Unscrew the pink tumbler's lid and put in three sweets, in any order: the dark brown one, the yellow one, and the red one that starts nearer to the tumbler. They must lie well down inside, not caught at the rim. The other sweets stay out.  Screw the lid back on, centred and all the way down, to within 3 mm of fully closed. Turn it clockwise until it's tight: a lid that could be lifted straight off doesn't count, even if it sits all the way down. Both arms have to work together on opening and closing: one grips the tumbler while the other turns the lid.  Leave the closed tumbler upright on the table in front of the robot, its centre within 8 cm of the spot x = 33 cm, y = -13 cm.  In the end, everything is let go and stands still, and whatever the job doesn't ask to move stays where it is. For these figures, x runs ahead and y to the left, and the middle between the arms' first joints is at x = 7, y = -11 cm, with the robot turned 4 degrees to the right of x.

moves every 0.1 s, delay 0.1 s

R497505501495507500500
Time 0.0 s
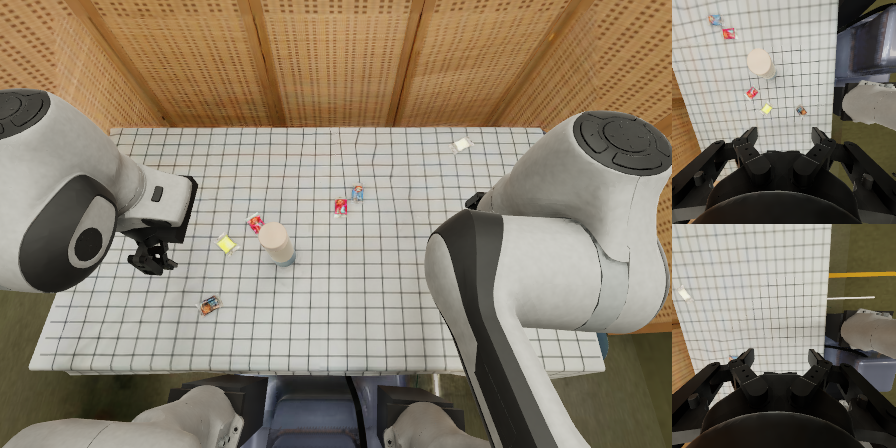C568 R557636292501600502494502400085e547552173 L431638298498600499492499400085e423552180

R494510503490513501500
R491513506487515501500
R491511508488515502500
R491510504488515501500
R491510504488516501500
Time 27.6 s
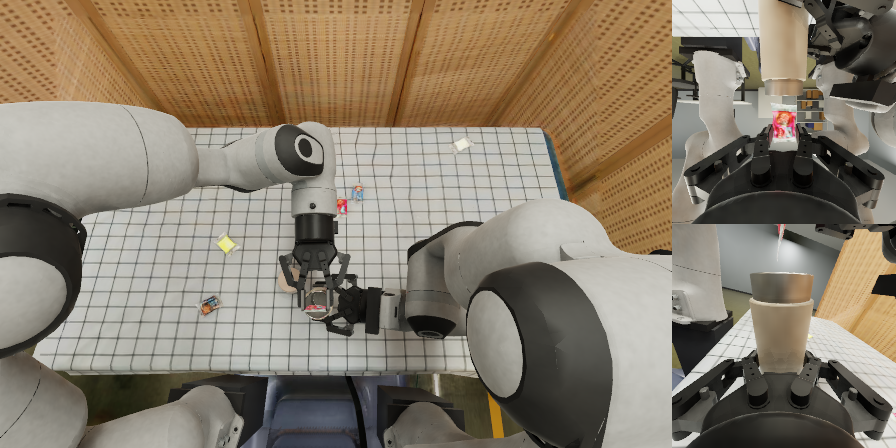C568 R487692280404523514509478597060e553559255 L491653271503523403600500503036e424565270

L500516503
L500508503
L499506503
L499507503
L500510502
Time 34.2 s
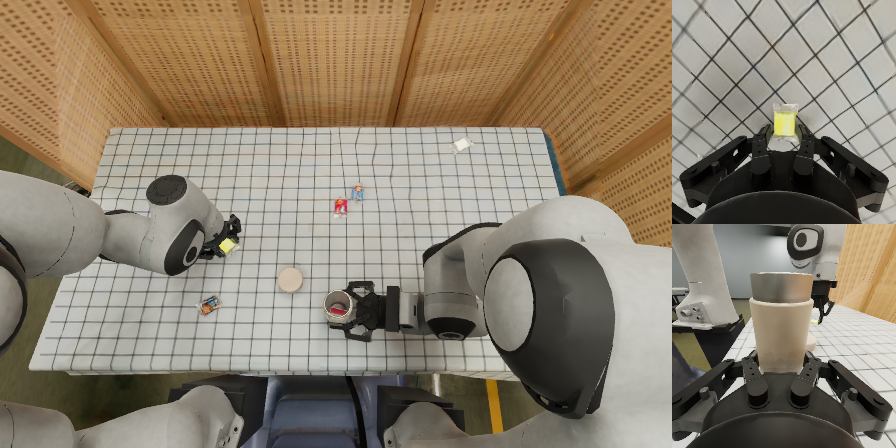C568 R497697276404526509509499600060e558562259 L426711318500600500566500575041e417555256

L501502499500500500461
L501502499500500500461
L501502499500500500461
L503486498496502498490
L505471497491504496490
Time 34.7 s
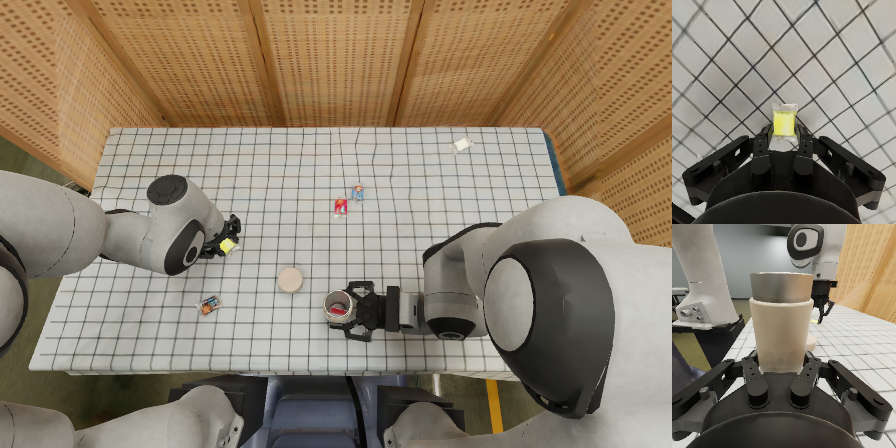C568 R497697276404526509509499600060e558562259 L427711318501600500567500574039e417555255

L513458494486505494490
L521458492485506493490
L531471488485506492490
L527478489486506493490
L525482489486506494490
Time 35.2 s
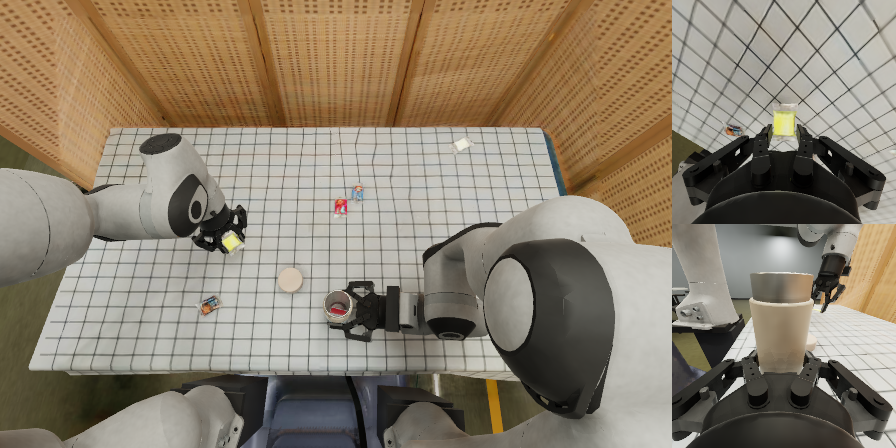C568 R497697276404526509509499600060e558562259 L436694314510597476574509566038e420550246

L528481489486505493490
L529480490486505493490
L528480489486506493490
L528480490487506494490
L529480490487505494490
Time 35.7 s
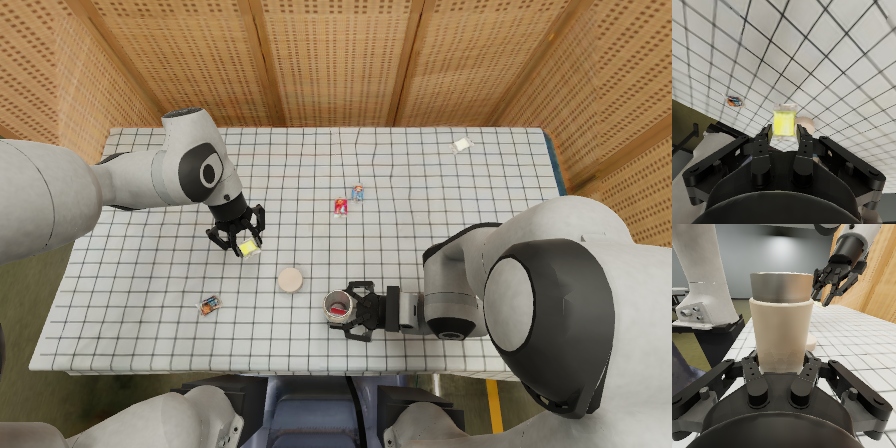C568 R497697276404526509509499600060e558562259 L450685308516586452582515555038e420552250

L528480490487505494490
L527480490486505494490
L527480490486506494490
L528480490486506494490
L528479490487505494490
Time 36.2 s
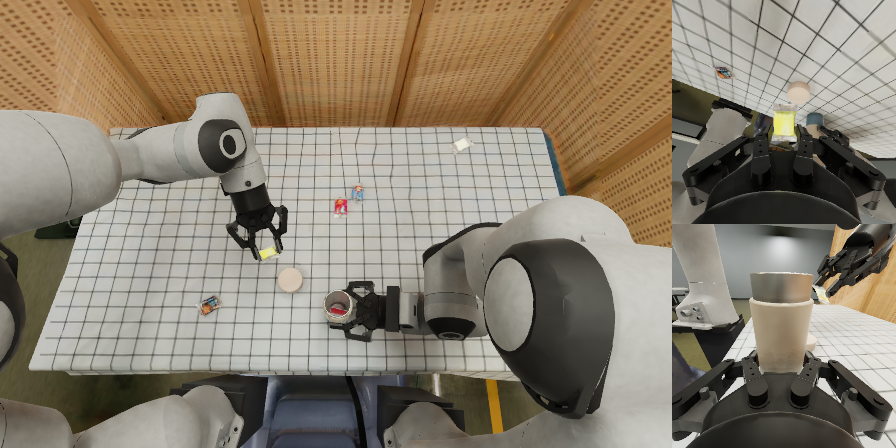C568 R497697276404526509509499600060e558562259 L464675303519570431589517542038e419556258

L528479490487505494490e505512518
L527479490486505494490e506513519
L528479491486506494490
L528480491486506494490
L526480490486506494490
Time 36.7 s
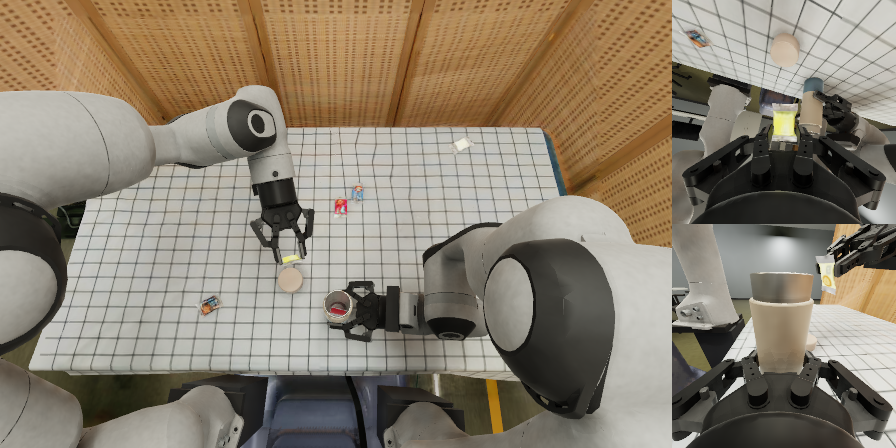C568 R497697276404526509509499600060e558562259 L478665297517550415595515528038e421563268

L527480488486506494490
L528481488486506494490
L527484485486506493490
L526485483485506493490
L515491490491503496490
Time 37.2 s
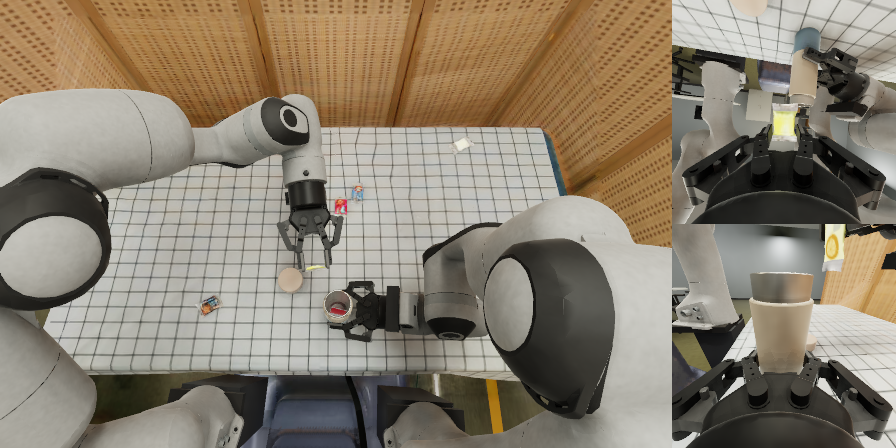C568 R497697276404526509509499600060e558562259 L490658291512528405598510515038e423572277

L511495489493503497490
L510495487493503496490
L513496481490504496490
L510500490494502498490
L504498494496501498490e506503502
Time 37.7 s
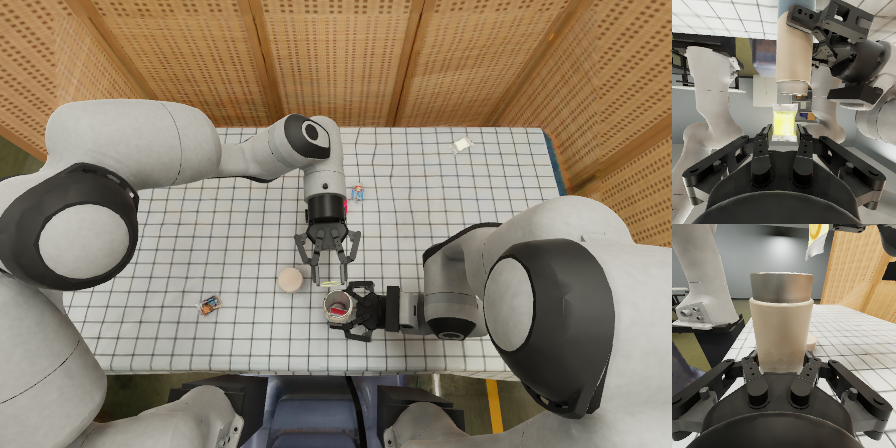C568 R497697276404526509509499600060e558562259 L498656282506510401600504507038e426580283

L503496495497501498490e505500500
L505498490496502498490
L507500491496502498490
L504499494497501498490
L503498495497501498490
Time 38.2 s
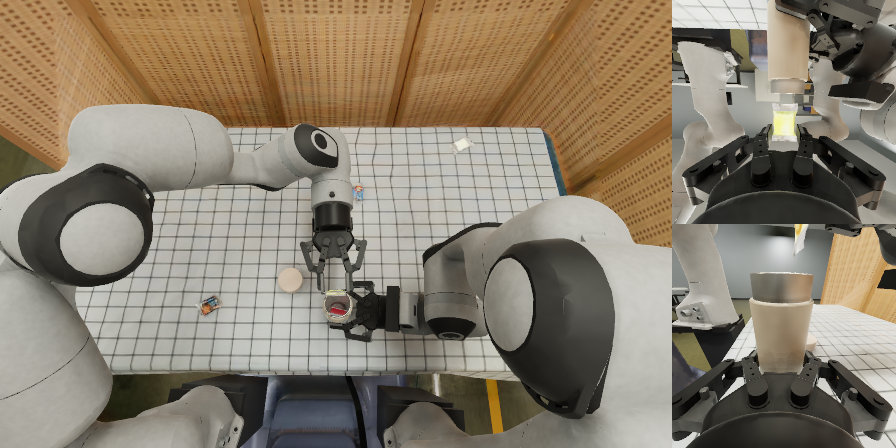C568 R497697276404526509509499600060e558562259 L500656279504504400600502504038e428582284

L504498494497501499490
L504498493497501499490
L503499496
L501498499
L500497501
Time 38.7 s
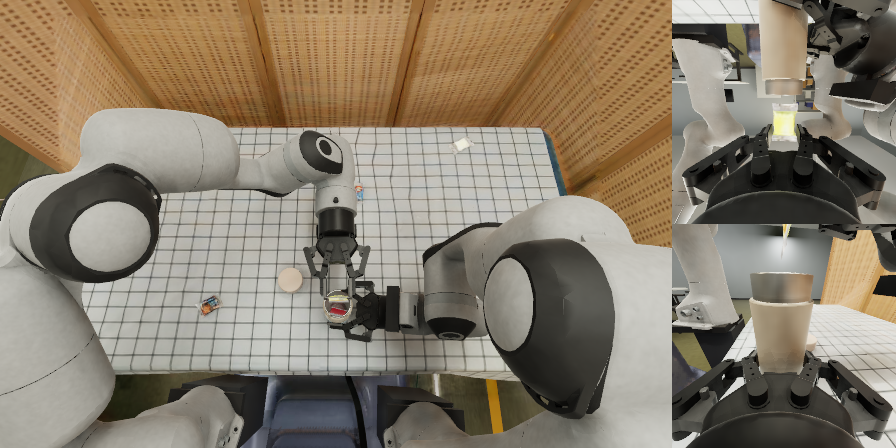C568 R497697276404526509509499600060e558562259 L501656276502500400600500502038e428584285

L500497500
L500497500
L501497500
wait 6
L499504499
L499509499
L499516499
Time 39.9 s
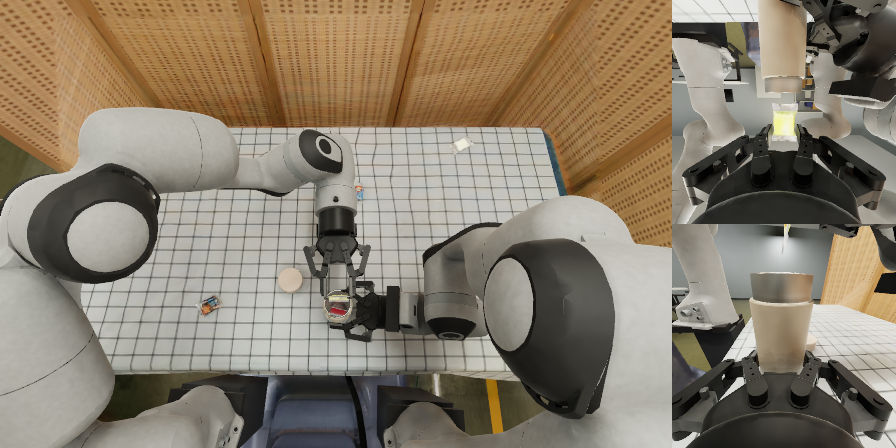C568 R497697276404526509509499600060e558562259 L501656276503500400600500503038e428584285

L500519500
L500517500
L500510501
L500508501
L500508501
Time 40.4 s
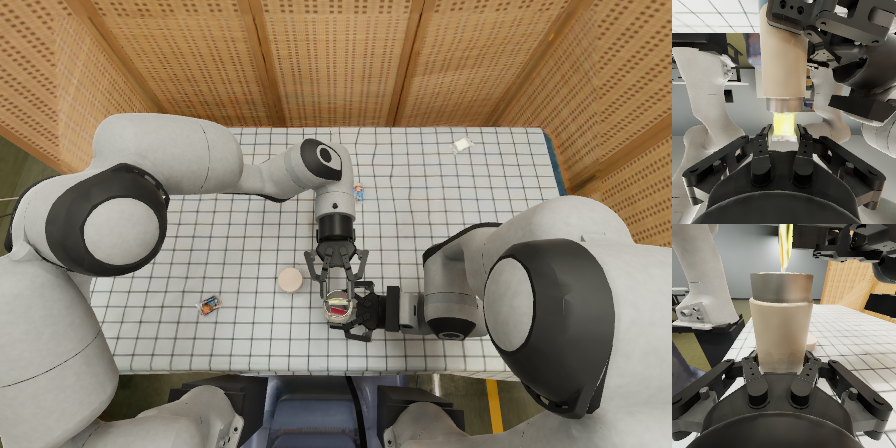C568 R497697276404526509509499600060e558562259 L501662276503500400600500503038e429587287

L500511501
L500510501
L500510501
L501509501
L501507501
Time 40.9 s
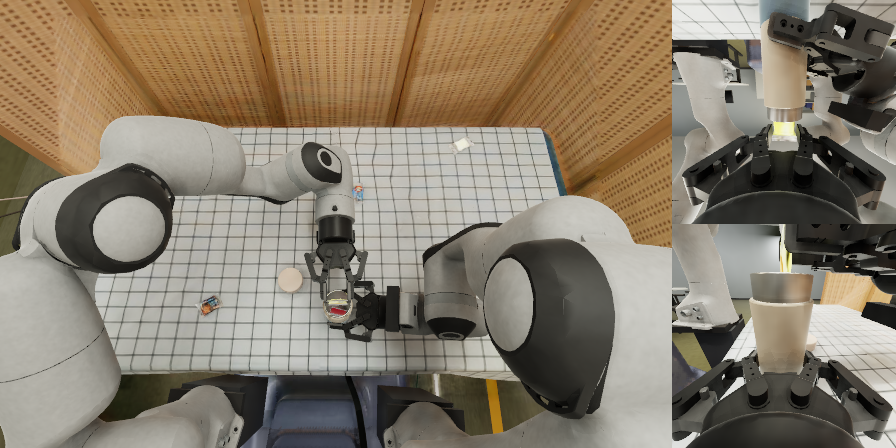C568 R497697276404526509509499600060e558562259 L501666276503500400600500503038e429589288

L500504501
L500502501
L500502500
L499502500
L499502500
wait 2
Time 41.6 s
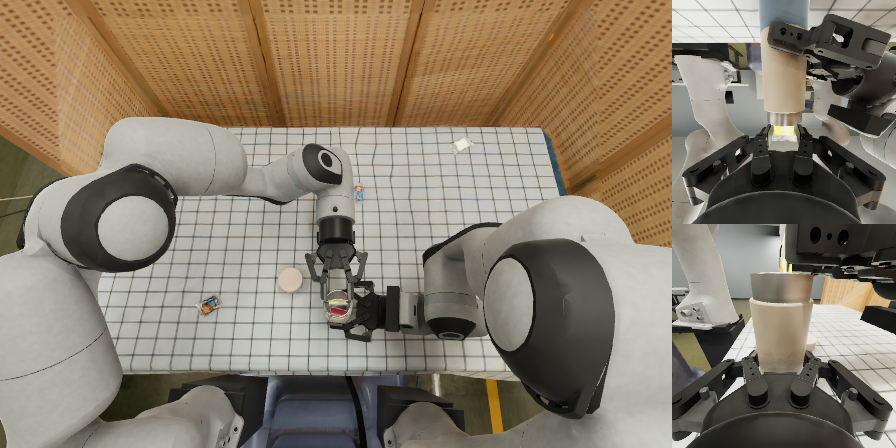C568 R497697276404526509509499600060e558562259 L501667276503500400600500503038e429590289

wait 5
L501500501500500500540
L500500501500500500540
L500500501499500500540
L500500500499500500538
L498484501504502498529
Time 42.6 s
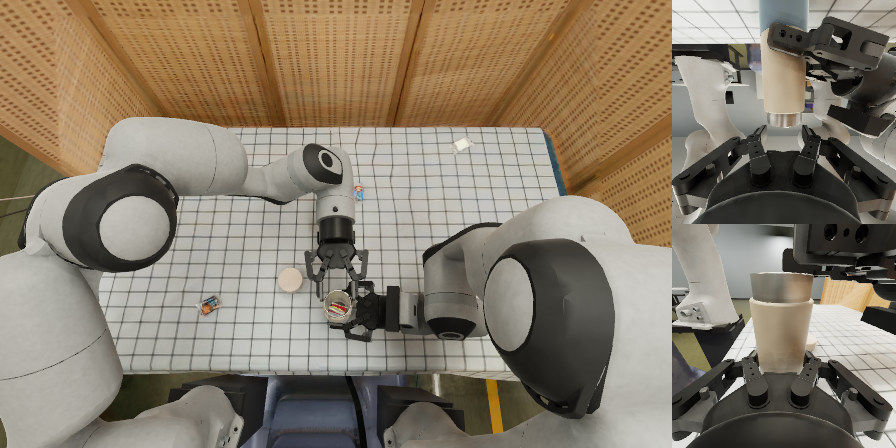C568 R497697276404526509509499600060e558562259 L501667276502500400600500502060e429589288

L495468501508505496520
L482467505512507494511
L472481507513507493500
L465499510511506493500
L465501510510506493500
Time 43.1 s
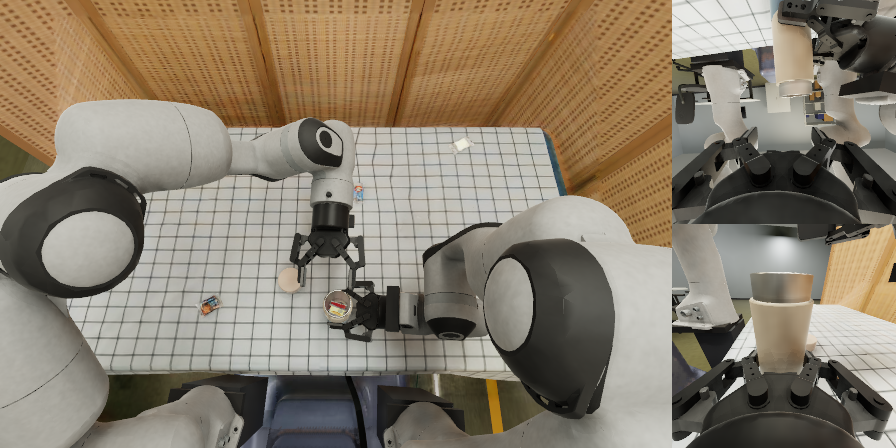C568 R497697276404526509509499600060e558562259 L493657280494517402599491492085e428577281

L467503509511507493500
L467505508512507494500e497476479
L467509507512507494500e498476478
L467511507512507493500
L468514506511506493500
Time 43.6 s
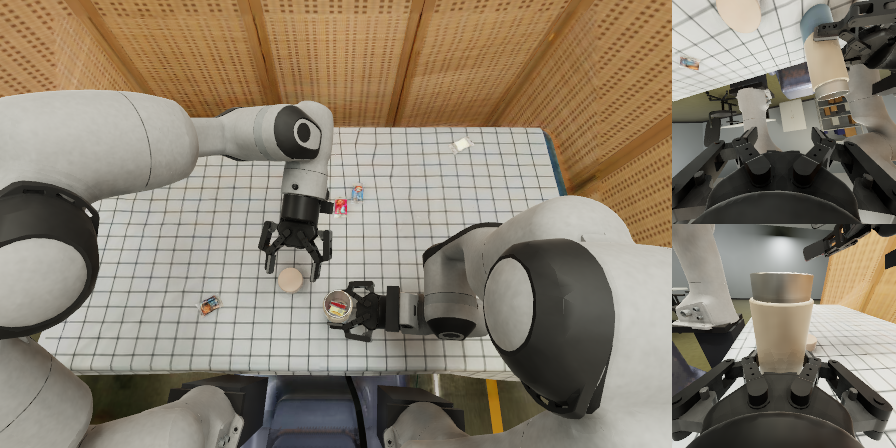C568 R497697276404526509509499600060e558562259 L476659285485538409596483477085e424567272

L467516505511506493500
L468518504511506494500
L470518504512507494500
L471518503511507493500
L470520503511507493500
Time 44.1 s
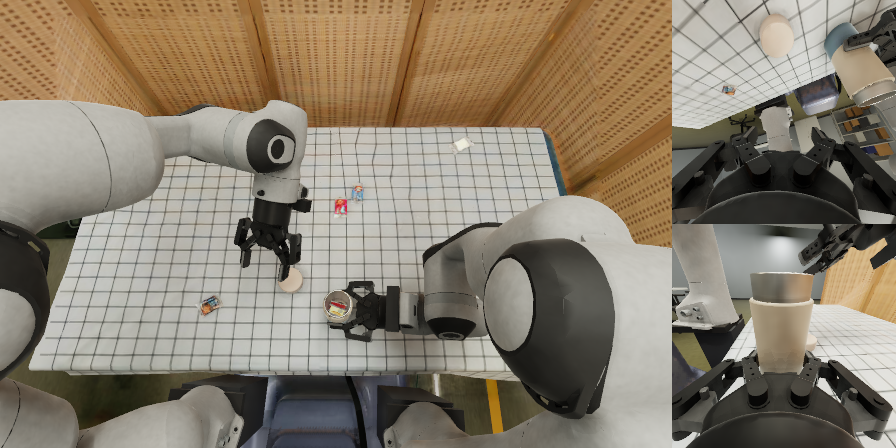C568 R497697276404526509509499600060e558562259 L460667289480558421590478462085e422558261

L470521503511506494500
L471521503512506494500
L471520503511506494500
L470519503511507494500
L470520504511507493500e509490475
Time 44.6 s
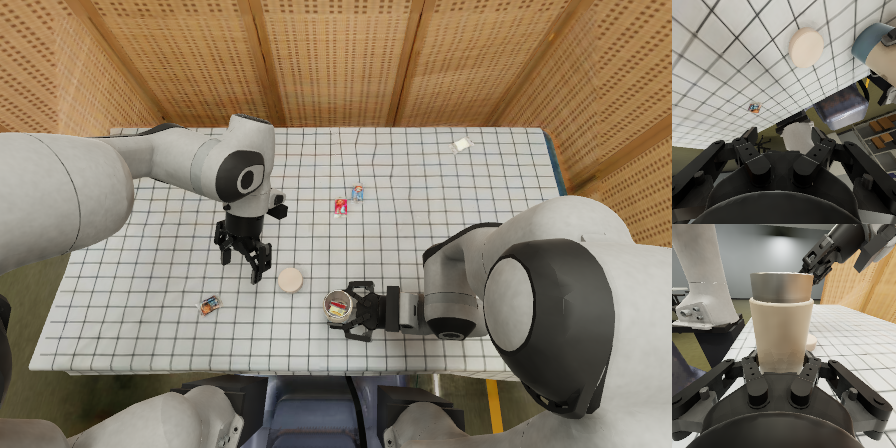C568 R497697276404526509509499600060e558562259 L445677291479574436582478447085e423551249

L470520504512506493500
L471520503511506494500
L472520502511506494500
L471521504511506493500
L469521503512506493500
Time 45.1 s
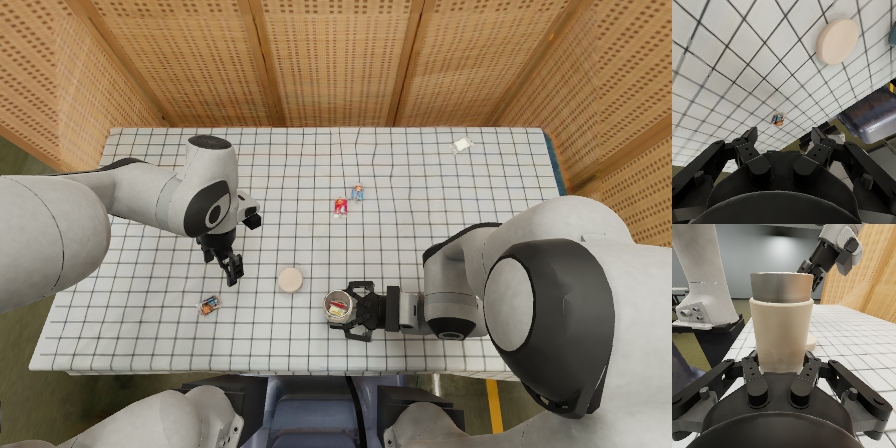C568 R497697276404526509509499600060e558562259 L431687294482588455572481434085e426548239

L470521500512507494500
L472523498512508494500
L476524492513508493500
L478525488514507492500
L487524479513506493500
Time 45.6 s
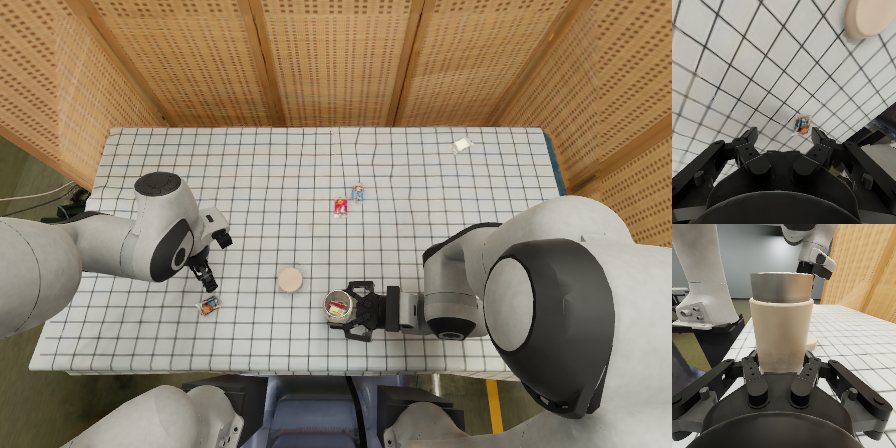C568 R497697276404526509509499600060e558562259 L417699294489597478561488421085e425546235

L494521476510505494500
L500513483506504496500
L500509487505503497500
L501508488504502498500
L502509484504502498500
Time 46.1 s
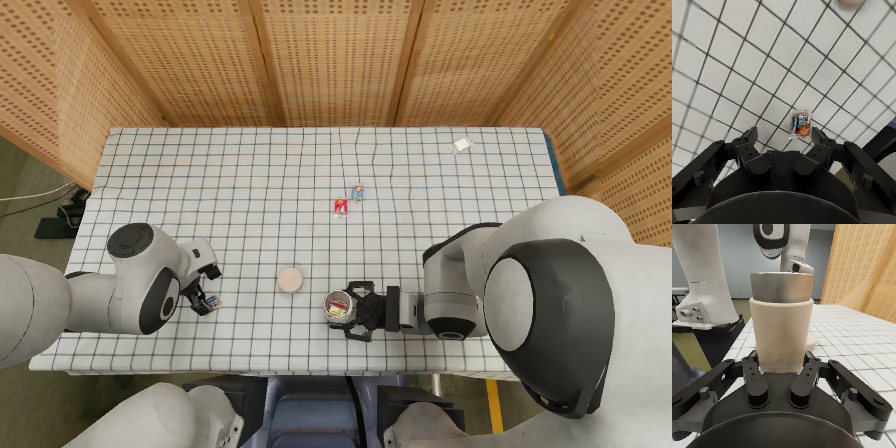C568 R497697276404526509509499600060e558562259 L415706285496600492553496416085e422546235

L501507488503501498500
L500505493502501498500
L500504493502501499500
L501504493503500498500
L501503493502500498500
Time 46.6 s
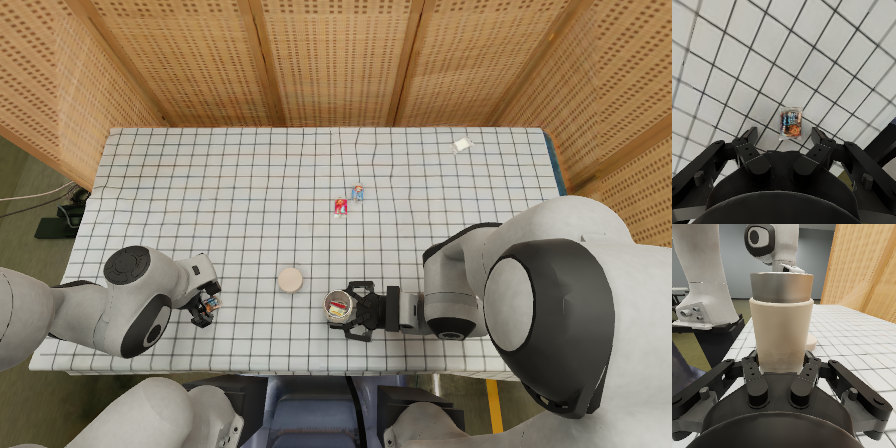C568 R497697276404526509509499600060e558562259 L416709280498600497551498414085e416548237

L502504493501501498500
L502504494502501499500
L501503496
L500502499
hold
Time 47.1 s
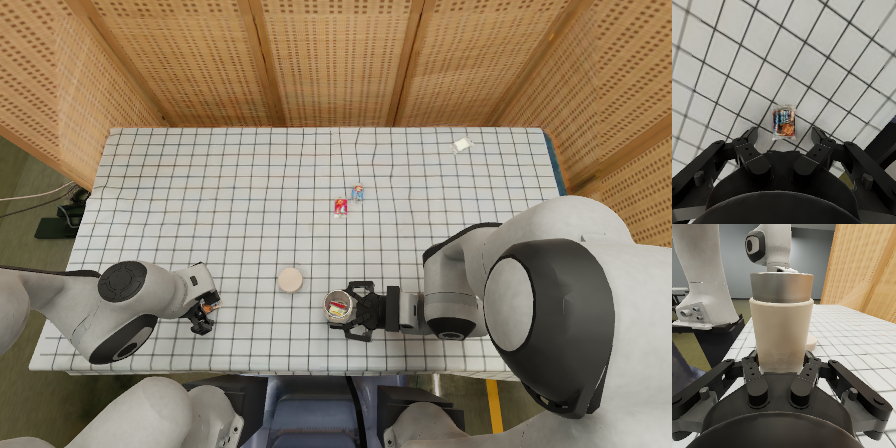C568 R497697276404526509509499600060e558562259 L416711278500600500550500413085e410549239

hold
hold
hold
L499501498500500500460
L498502497500500500460
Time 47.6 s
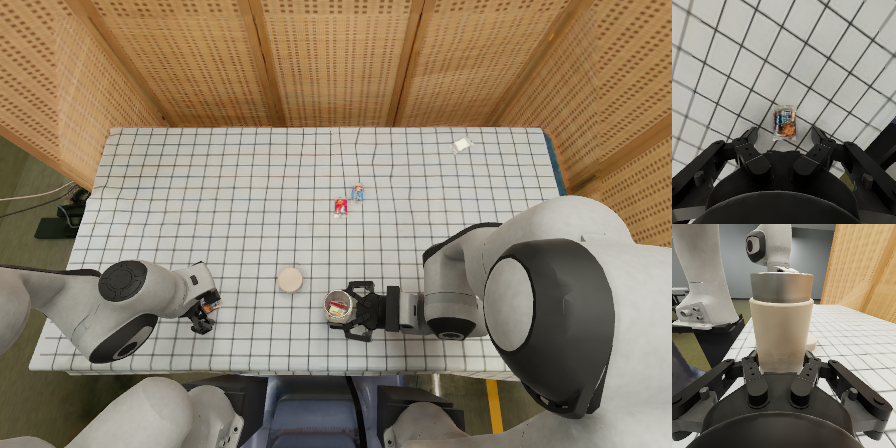C568 R497697276404526509509499600060e558562259 L416711278500600500550500413083e409549239

L498502498500500500460
L499501501500500500460
L501500501500500500460
L501500500500500500460
L500498500499500500460
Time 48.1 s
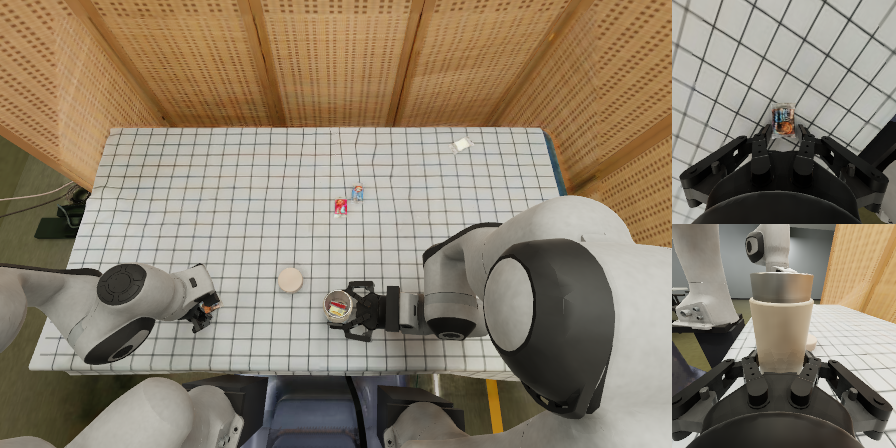C568 R497697276404526509509499600060e558562259 L416711277500600500550500413040e409549239

L500497501499500500462
L500497500500500500463
L500498499500500500463
L501495504500498505490
L501495504500498505490
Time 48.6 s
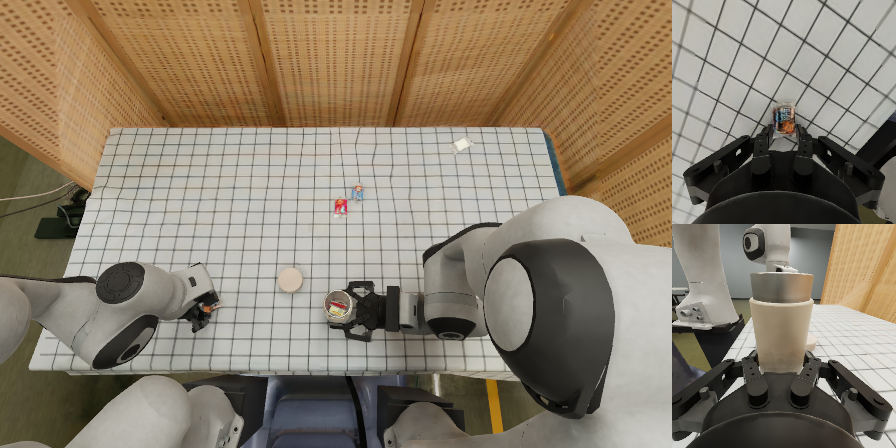C568 R497697276404526509509499600060e558562259 L416710277499600500551500414037e412548237

L502496503500500504490
hold
L499501498
hold
hold
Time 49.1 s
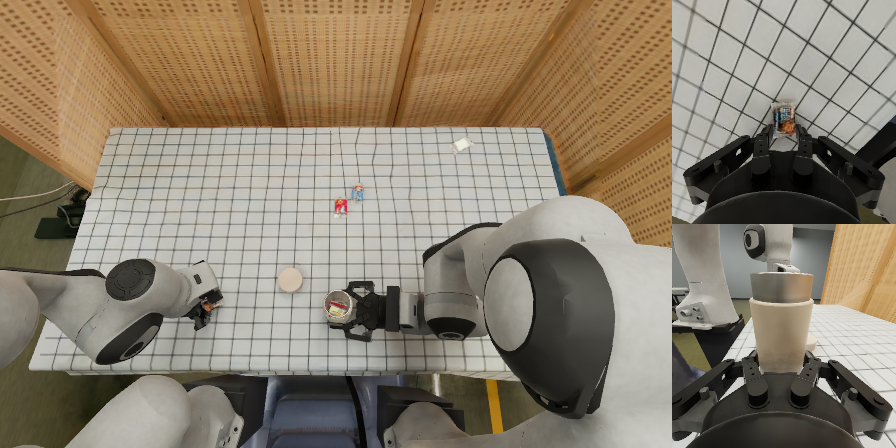C568 R497697276404526509509499600060e558562259 L416709278495600499551502414037e416547236

hold
L498496513497498502490
L498496513497498502490
L498496510497499502490e516498496
L500498501
L499500497
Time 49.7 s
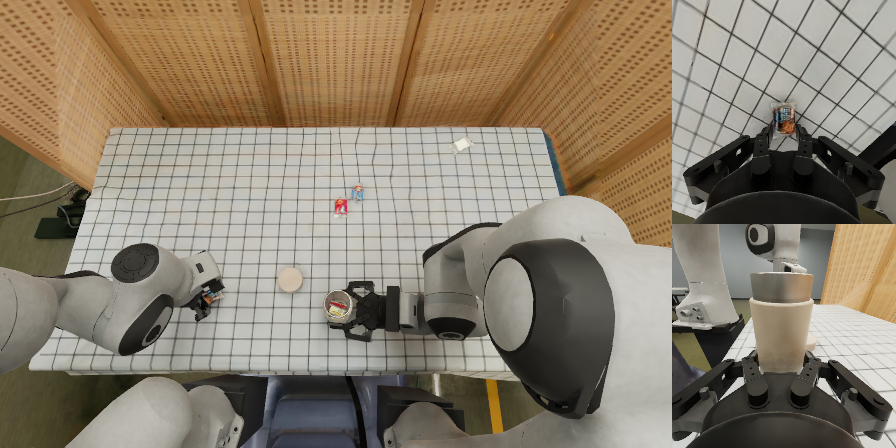C568 R497697276404526509509499600060e558562259 L416708282493600497552501415037e420547235

L499500498
hold
hold
hold
hold
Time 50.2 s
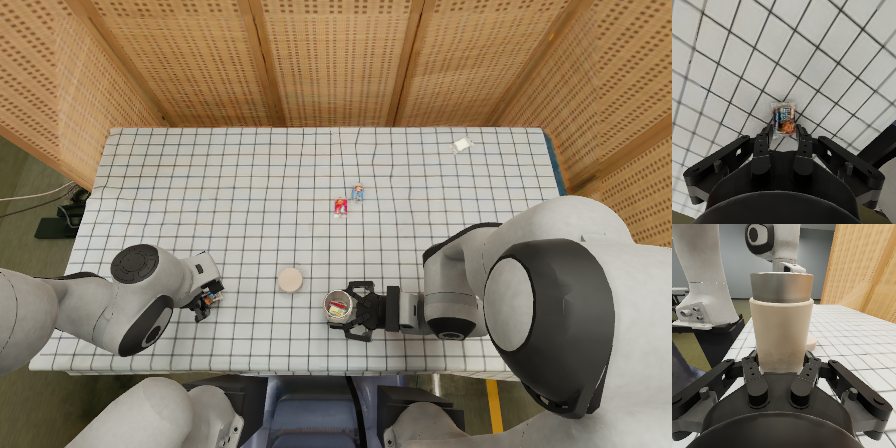C568 R497697276404526509509499600060e558562259 L415708281493600496553501415037e421547235

hold
L498493511496497502490
L496485523492494505490
L501477531487493507490
L508474531486493508490
L515479517486492507490
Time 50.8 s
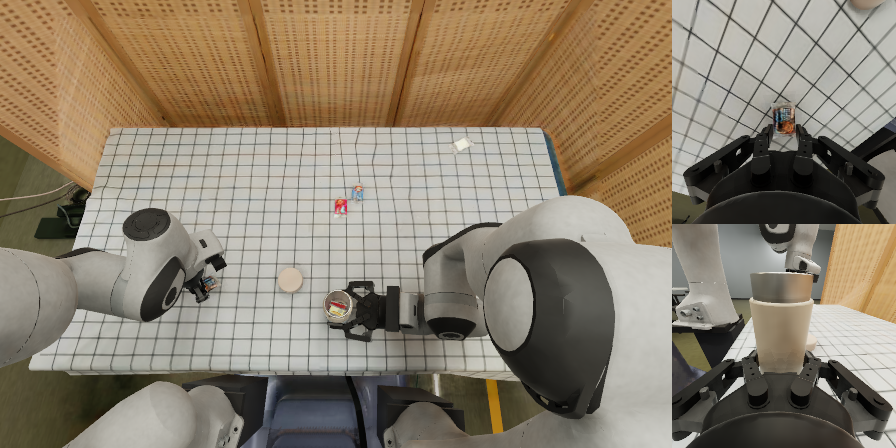C568 R497697276404526509509499600060e558562259 L415701290486598484559495420037e426546233

L522481509487492506490
L531482502488493506490
L532482501489493506490
L530484499488493505490
L530484500488494504490
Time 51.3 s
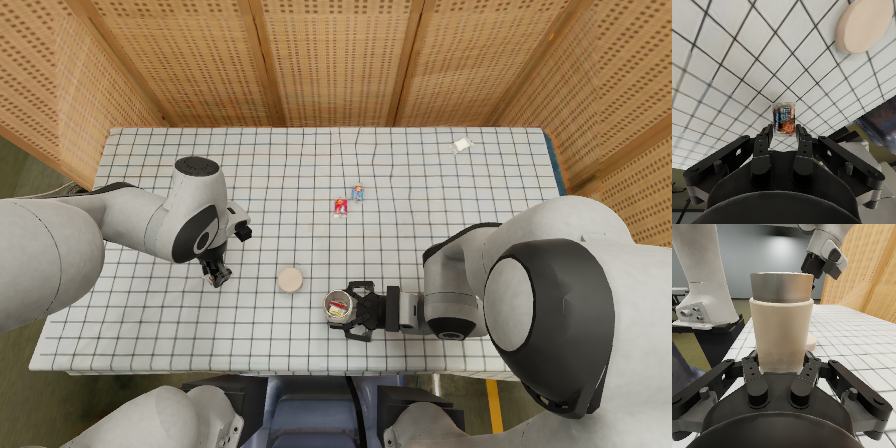C568 R497697276404526509509499600060e558562259 L427692293479590462571487430037e426547238

L531482501489494505490
L532482500489493506490
L532482499489493506490
L531483500489493505490
L531482500489494505490
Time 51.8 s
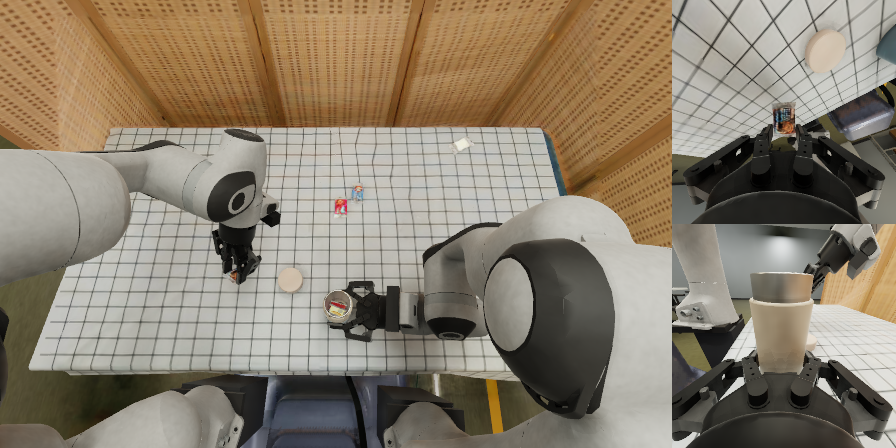C568 R497697276404526509509499600060e558562259 L442684293477578442580482443037e423551249

L532481499489494505490
L532482500489494505490
L531482500489493505490
L531482500488493505490e507517525
L532481500489494505490e510517524
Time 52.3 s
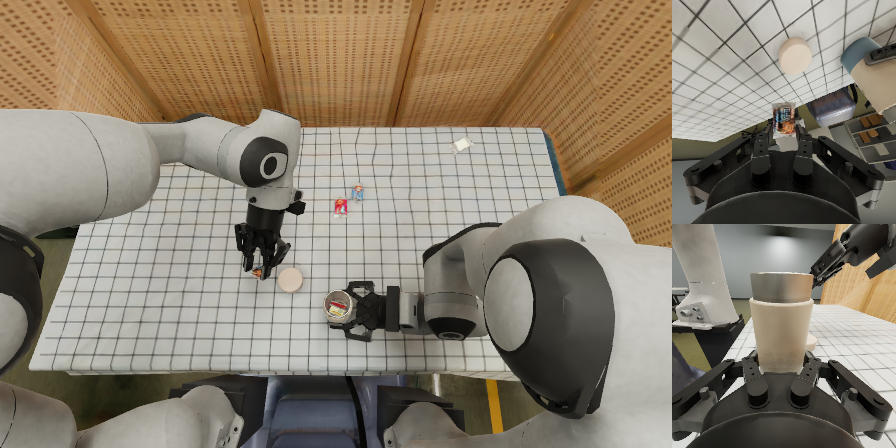C568 R497697276404526509509499600060e558562259 L457675292477564426588480456037e422559262

L532480501489494505490
L532480501489493505490
L531481501488493505490
L531482500489494505490
L533480500489494505490
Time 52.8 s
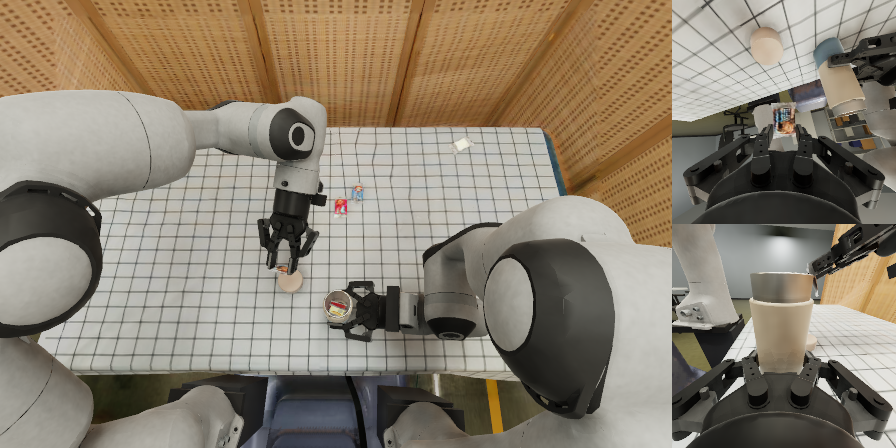C568 R497697276404526509509499600060e558562259 L473667292481546413594482471037e425569274

L532480500489493505490
L531481499488493505490
L532482497488493505490
L532483493487493506490e515516510
L531483490487492506490e514513507
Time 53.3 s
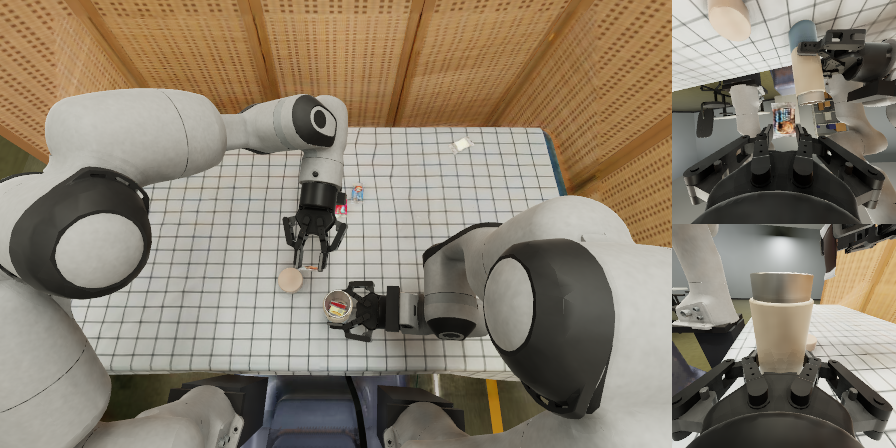C568 R497697276404526509509499600060e558562259 L489658291489526404598488485037e430578282

L518490493492496503490
L513494489493496502490
L510495486493495503490
L513496482491494504490
L508499489495497502490
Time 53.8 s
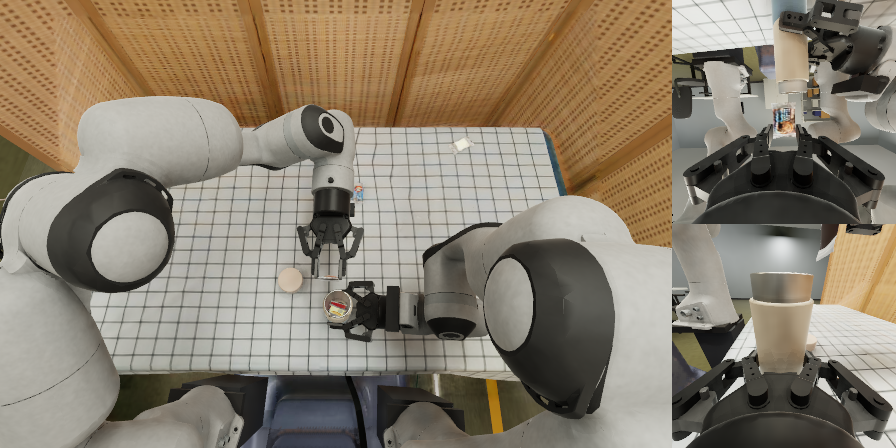C568 R497697276404526509509499600060e558562259 L497655286496511401600494495037e433581284

L505497493497498500490
L504497492497498500490
L505498489497498501490
L504499490497498501490
L504498493498498500490
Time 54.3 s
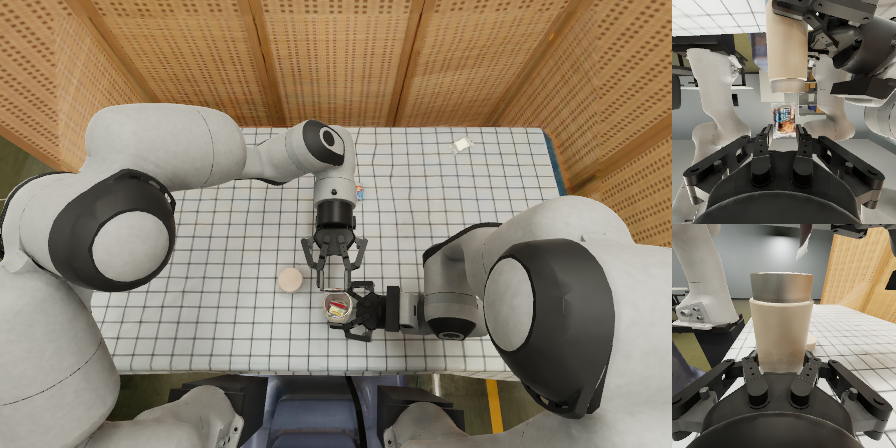C568 R497697276404526509509499600060e558562259 L500656280499504400600498499037e433582284

L504497493497498500490
L504498493498498501490
L503498494498498501490
L502497497
L501497499
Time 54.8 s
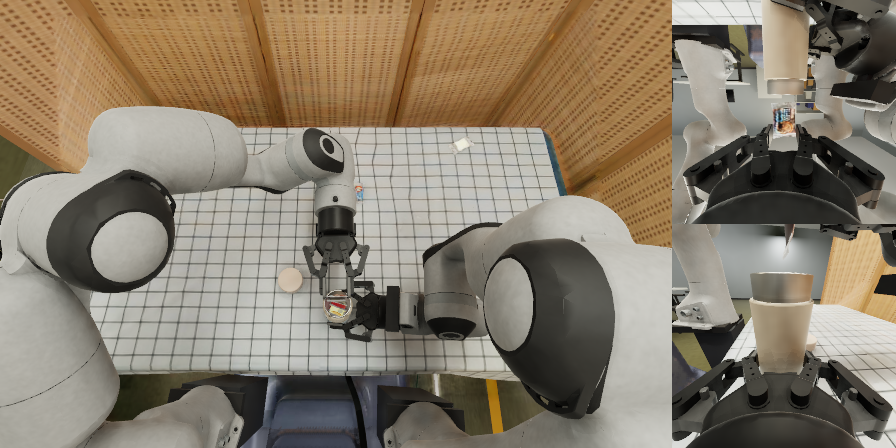C568 R497697276404526509509499600060e558562259 L501656277502500400600501502037e433581283

L502497500
L502497500
L502497500
L501497500
L501498499
hold
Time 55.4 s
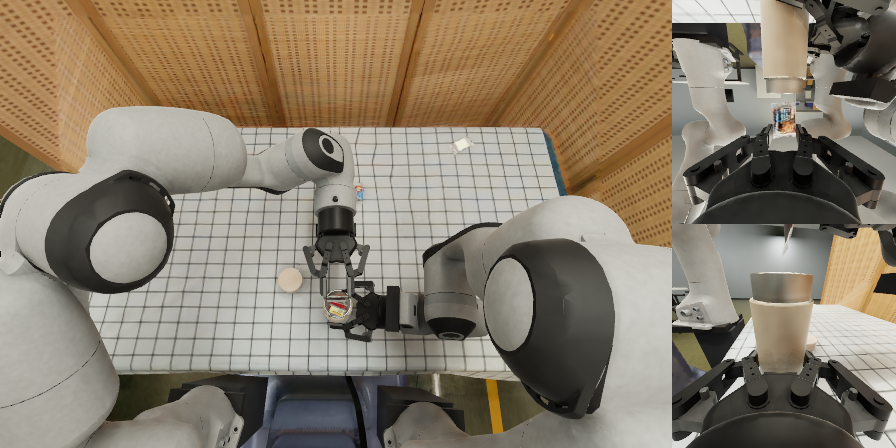C568 R497697276404526509509499600060e558562259 L501656277502500400600500502037e433581283

hold
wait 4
L500504499
L500508498
L500515499
L500518500
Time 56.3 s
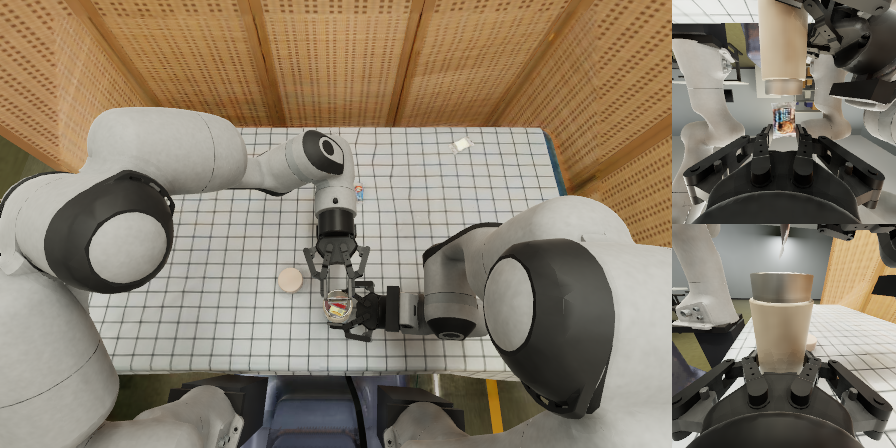C568 R497697276404526509509499600060e558562259 L501656276503500400600500503037e433581283

L500517501
L501509502
L500507502
L500507502
L500510501
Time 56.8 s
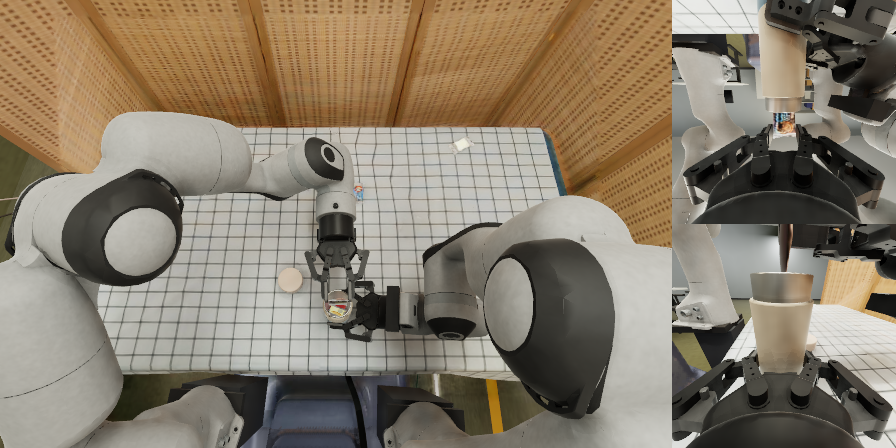C568 R497697276404526509509499600060e558562259 L501662276503500400600500503037e434584285

L500510501
L500509501
L500509501
L500507501
L500504501
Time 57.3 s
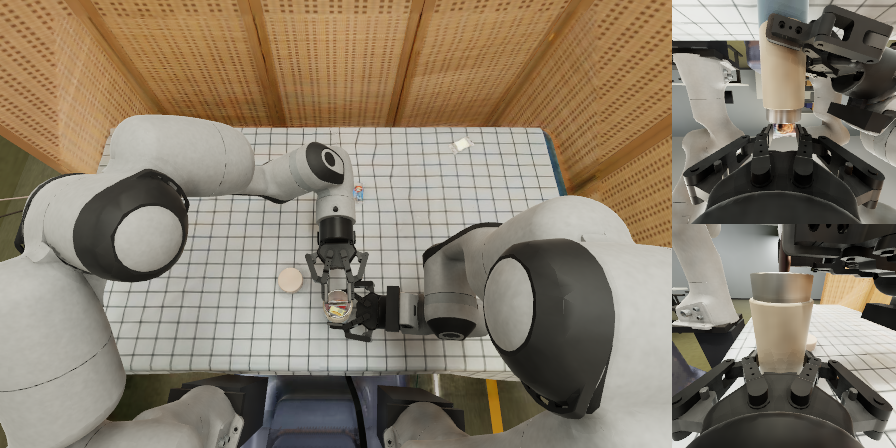C568 R497697276404526509509499600060e558562259 L501666276503500400600500503037e434586286

hold
hold
hold
hold
hold
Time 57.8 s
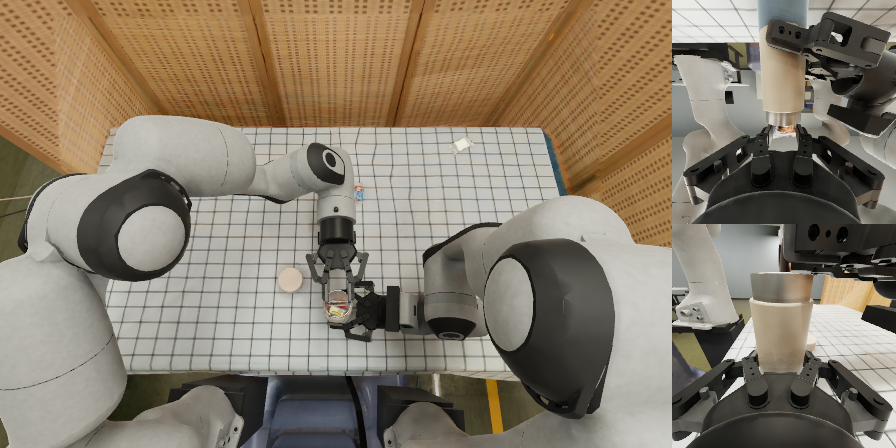C568 R497697276404526509509499600060e558562259 L501667276502500400600500502037e434587287

hold
L500500501500500500540
L500500501500500500540
L500500501500500500540
L500500500500500500539
L499487500506500500530
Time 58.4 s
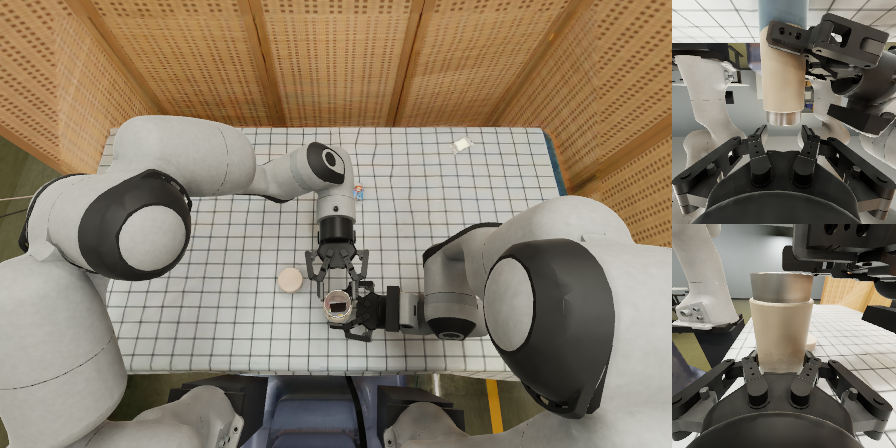C568 R497697276404526509509499600060e558562259 L501667276502500400600500502059e434586286

L497474500512500499521
L490470503518501499512
L483478505519501500500
L477495509518500499500
L473502510517500499500
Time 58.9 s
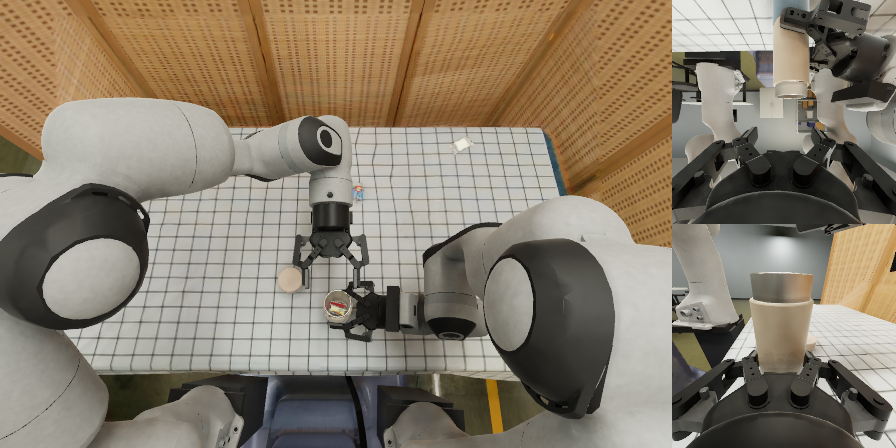C568 R497697276404526509509499600060e558562259 L497657279501525403600499500085e433570274

L472503511518500499500
L474503511518501499500
L477507509518501499500
L480511507518501499500
L484516506519500499500
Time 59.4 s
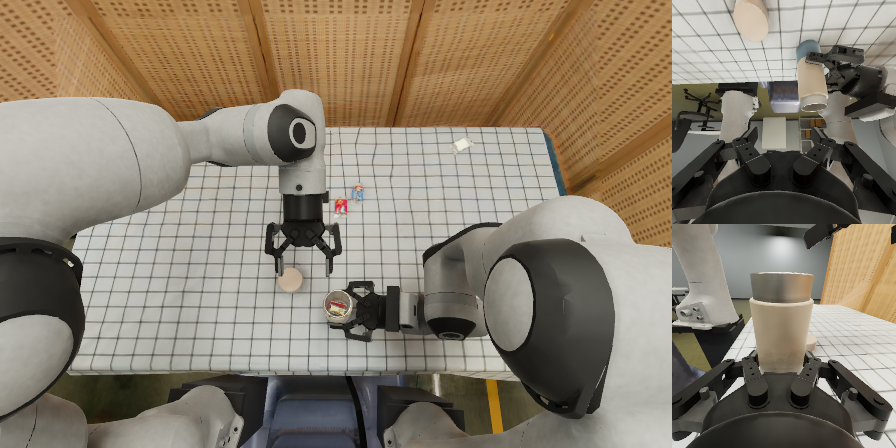C568 R497697276404526509509499600060e558562259 L485658285500551414600498499085e430557260

L486518505519501499500
L489522503518501499500
L491525503518501500500
L494529502519500499500
L497530501519500499500
